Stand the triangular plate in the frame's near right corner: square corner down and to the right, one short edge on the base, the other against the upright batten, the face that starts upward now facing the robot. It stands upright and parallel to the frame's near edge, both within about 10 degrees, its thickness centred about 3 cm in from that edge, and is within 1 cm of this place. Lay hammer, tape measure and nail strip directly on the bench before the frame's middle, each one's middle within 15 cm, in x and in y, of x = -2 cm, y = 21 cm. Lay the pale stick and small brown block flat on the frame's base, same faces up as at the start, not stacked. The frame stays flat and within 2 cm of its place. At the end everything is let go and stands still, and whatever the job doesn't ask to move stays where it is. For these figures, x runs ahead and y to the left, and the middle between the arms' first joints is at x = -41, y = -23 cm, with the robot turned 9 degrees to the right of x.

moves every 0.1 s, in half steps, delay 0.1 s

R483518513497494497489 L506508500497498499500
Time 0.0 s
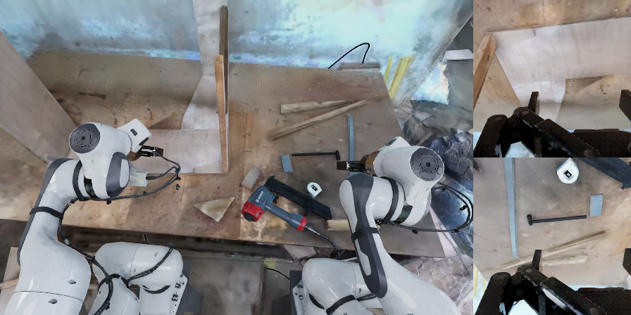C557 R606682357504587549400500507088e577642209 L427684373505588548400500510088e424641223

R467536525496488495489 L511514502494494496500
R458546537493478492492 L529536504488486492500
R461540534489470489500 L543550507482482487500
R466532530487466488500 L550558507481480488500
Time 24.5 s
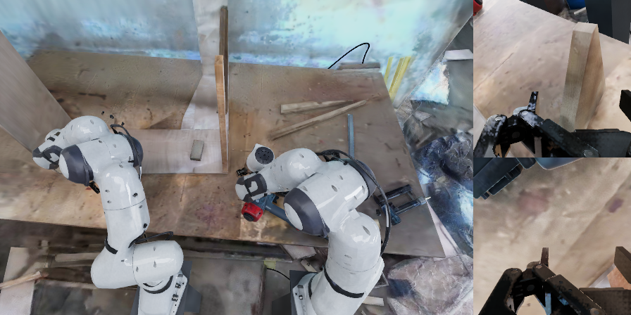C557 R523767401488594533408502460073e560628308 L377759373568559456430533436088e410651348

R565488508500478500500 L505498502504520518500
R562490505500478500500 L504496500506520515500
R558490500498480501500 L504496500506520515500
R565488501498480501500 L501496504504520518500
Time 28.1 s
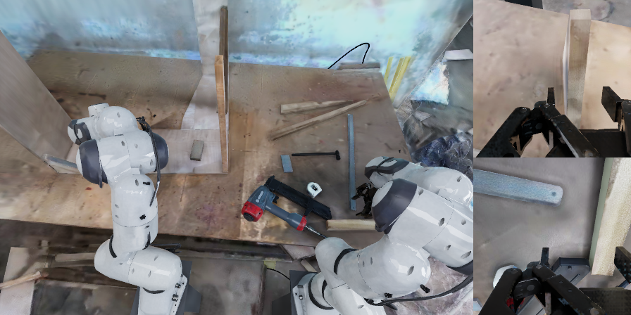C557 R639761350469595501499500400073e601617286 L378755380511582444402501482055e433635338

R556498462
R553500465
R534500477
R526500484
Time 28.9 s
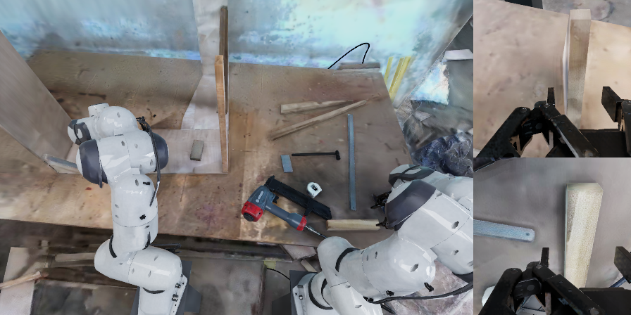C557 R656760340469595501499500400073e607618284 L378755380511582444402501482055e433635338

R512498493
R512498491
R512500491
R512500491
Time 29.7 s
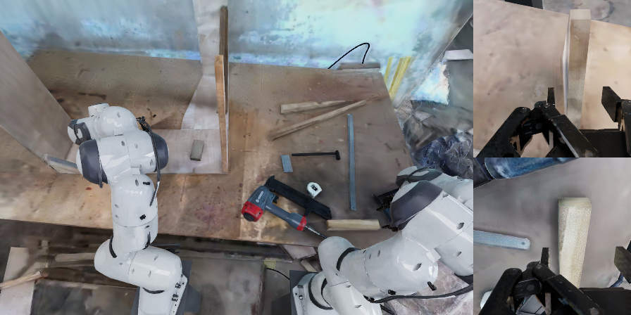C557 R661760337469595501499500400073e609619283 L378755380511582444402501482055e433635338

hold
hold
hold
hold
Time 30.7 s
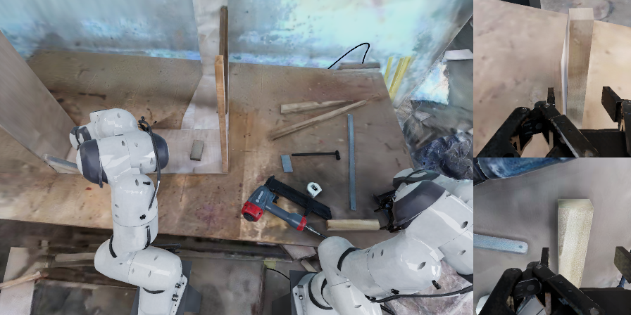C557 R660766337469595500500500400073e613620284 L378762375510582444402500483055e433635338

R492572501500498500500 L504532483
R496550500 L501512497499500498460
R498534501 L500506500499498498460
R503514501499500498460 L499502503500498500460
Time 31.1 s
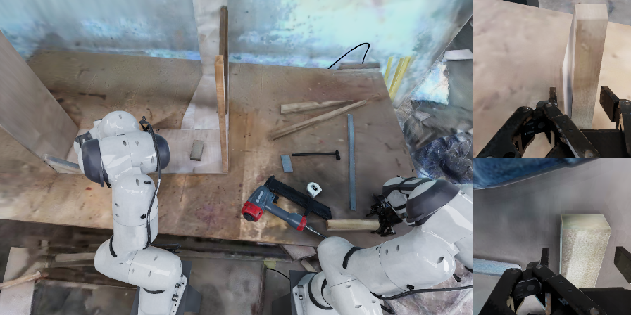C557 R658779337468595500501500400073e623625287 L379767371509582443401500483047e434636339

R503504501499500498460e511504489 L501500502500500500460
R501500502500500500460e510502486 L503500503500500500469
R501500497500500500460 L503502501500500500478
R499502498500500500460 L501502502500498500478
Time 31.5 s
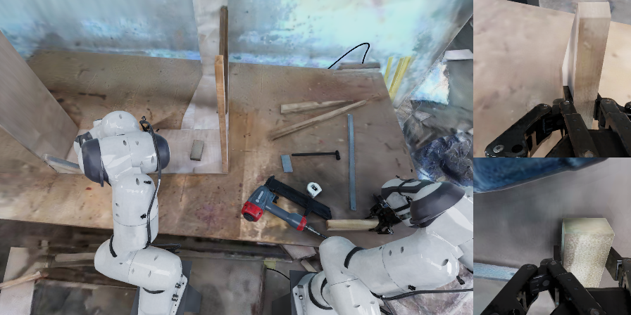C557 R658780337469595499501500400047e625626286 L379767371509582444401500483023e434636339

R498502501500500500460 L501502502500500500478
R500500500500500500460
R503498497500500500460
R510468498e485488482
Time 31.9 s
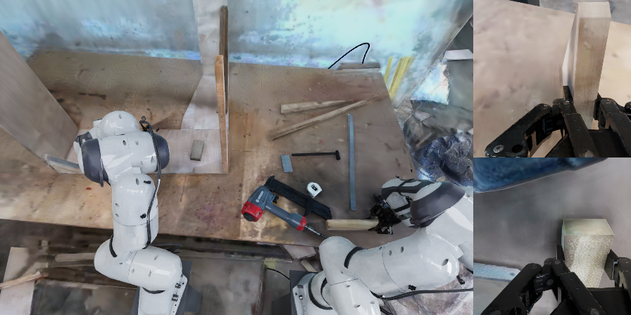C557 R658780337469595499501499400044e624626285 L379767372510582444401500483023e433636339

R517440500e466478479
R522422500
R500434522
R481446541
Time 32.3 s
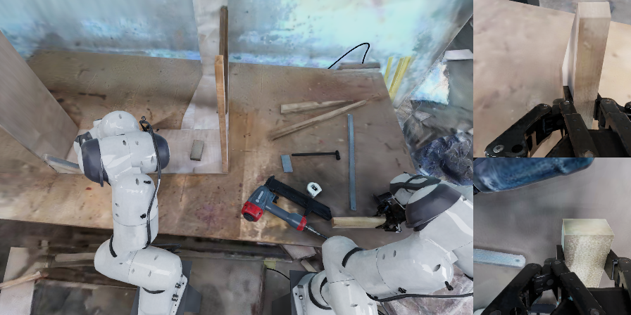C557 R661769338470595499501499400044e618622283 L379767372510582443401500483023e433636339

R476450545
R471456547
R463468550
R458476554
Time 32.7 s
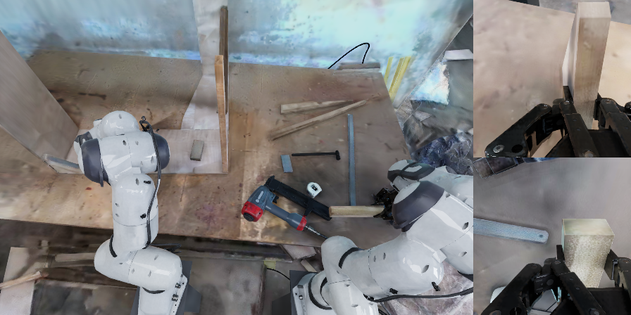C557 R656760348469595499501500400044e611620284 L379767372510582443401500483023e433636339

R458478552
R454478549
R453484550
R450486549
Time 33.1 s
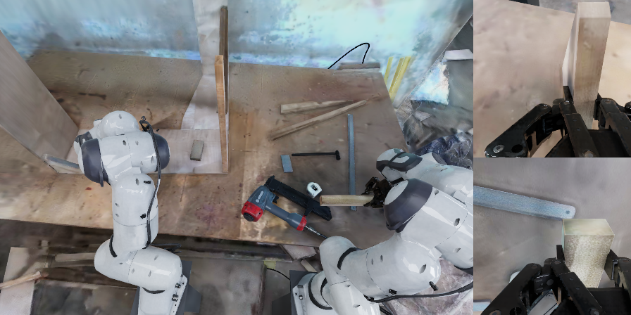C557 R646756359469595499502500400044e608619287 L379767372510582443401500483023e433636339

R449488547
R452490542
R472492528
R478494521
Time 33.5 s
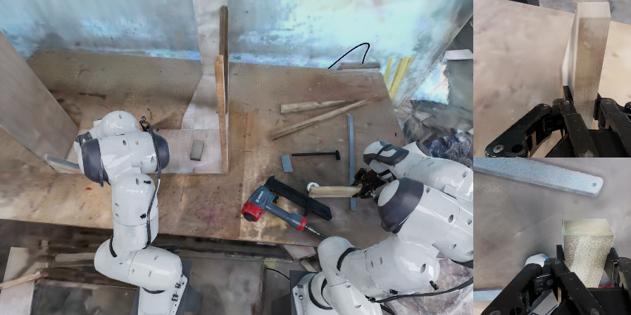C557 R636754368469595499502499400044e605619289 L379767372510582443401500483023e433636339

R477496519
R470496522
R477496519
R485498512
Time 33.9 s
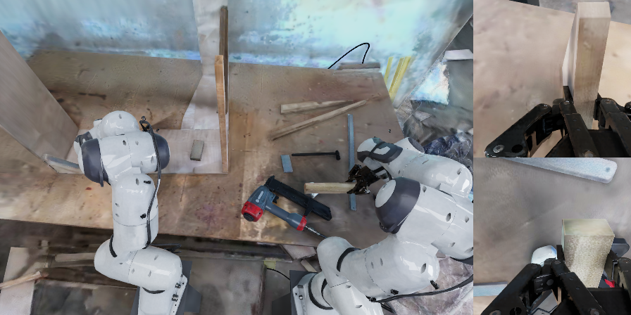C557 R632753372469595499502499400044e604619289 L379767372510582443401500483023e433636339

R487498511
R487498511
R487498511
R487496511
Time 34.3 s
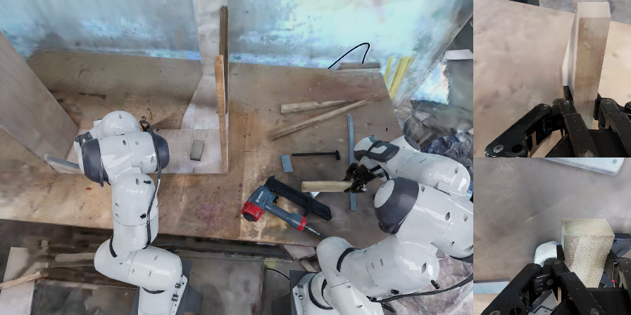C557 R629753373469595499501499400044e604619290 L379767372510582443401500483023e433636339

R488498513
R495498508
hold
hold
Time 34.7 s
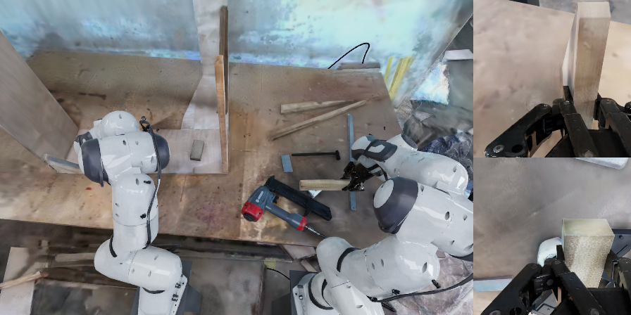C557 R627753375469595499501499400044e604619290 L379767372510582443401500483023e433636339

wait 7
R474498516
R448496532
R434494540
R438496534
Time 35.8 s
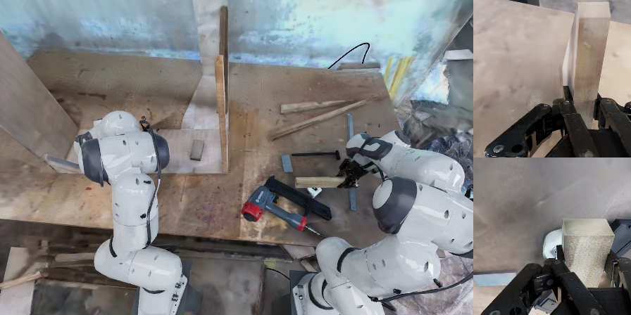C557 R620752379469595499502499400044e604619291 L379767372510582443401500483023e433636339

R440498529
R437500530
R433500527
R434498523
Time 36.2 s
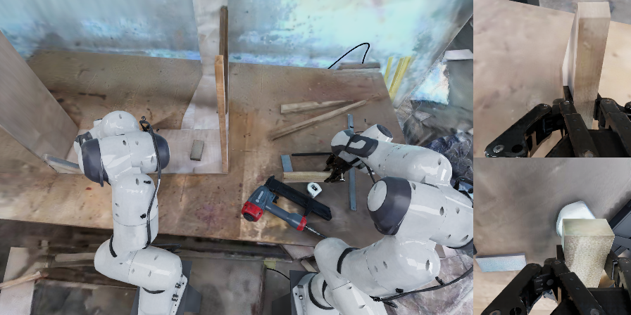C557 R607752385469595499502499400044e601619293 L379767372510582443401500483023e433636339

R432498519
R431498515
R431500511
R433500508
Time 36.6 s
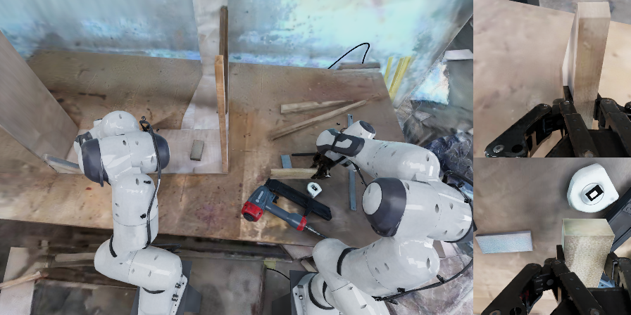C557 R592751389469595499502499400044e599619295 L379767372510582443401500483023e433636339

R431498505
R430496503
R432496500
R431498498502504499490
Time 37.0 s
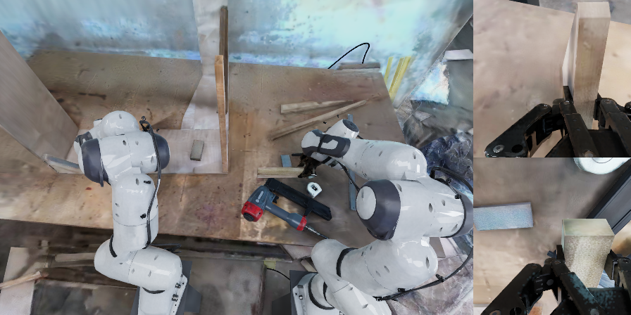C557 R578751390469595498502499400044e595619295 L379767372510582443401500483023e433636339

R432500496
R433498493502504499490
R431498494502508499490
R433498491502510499490
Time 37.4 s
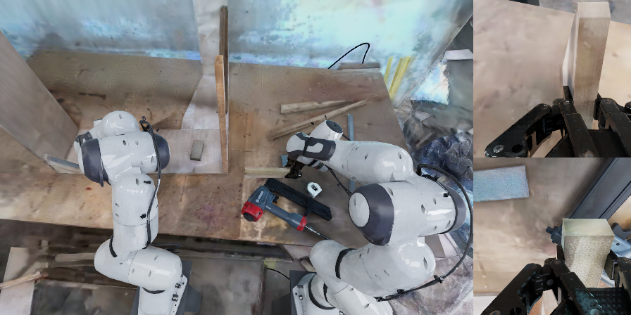C557 R563750390469595500499499400044e591618295 L379767372510582443401500483023e433636339

R432498489502510499490
R434498489500510500490
R434498491500512500490
R432500489502512499490
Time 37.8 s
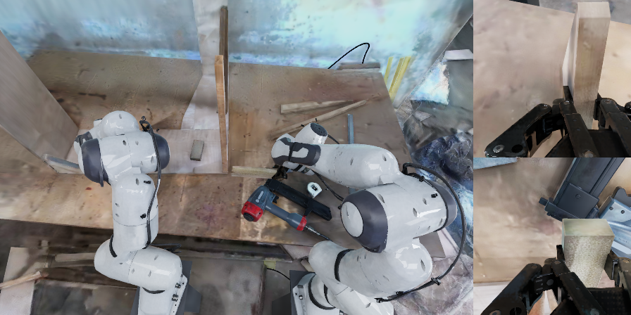C557 R548750388469595502492499400044e586618293 L379767372510582443401500483023e433636339

R432498489502512499490
R433498487502512499490
R436498488502510499490
R435500486499510498490
